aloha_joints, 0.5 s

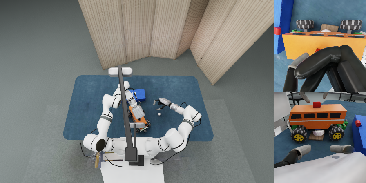R joints 43 -86 -18 -49 -101 70 67, 368 -187 116, -34 84 -43, 92 38 0, 43, tips -2 89 131, -16 126 153, -14 79 81, -30 80 71, -46 83 61. L joints -108 -97 35 -33 134 96 -9, 281 -16 174, 17 8 -98, -88 -43 -19, 52, tips 2 83 133, 19 130 150, 18 80 81, 34 81 71, 54 79 71. Camera -100 -13 1288, 48 0 -88, -2 -100 -1
[-1.892, -1.693, 0.618, -0.579, 2.344, 1.673, -0.150, 0.54, 0.002, 0.083, 0.133, 0.019, 0.130, 0.150, 0.018, 0.080, 0.081, 0.034, 0.081, 0.071, 0.054, 0.079, 0.071, 0.757, -1.506, -0.313, -0.858, -1.756, 1.220, 1.172, 0.43, -0.002, 0.089, 0.131, -0.016, 0.126, 0.153, -0.014, 0.079, 0.081, -0.030, 0.080, 0.071, -0.046, 0.083, 0.061]

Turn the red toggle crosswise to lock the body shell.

[-1.886, -1.702, 0.622, -0.568, 2.346, 1.669, -0.146, 0.54, 0.002, 0.083, 0.133, 0.019, 0.130, 0.150, 0.018, 0.080, 0.081, 0.033, 0.081, 0.071, 0.054, 0.079, 0.071, 0.757, -1.506, -0.313, -0.858, -1.756, 1.220, 1.172, 0.49, -0.002, 0.089, 0.131, -0.016, 0.125, 0.153, -0.014, 0.079, 0.081, -0.030, 0.080, 0.071, -0.046, 0.083, 0.061]
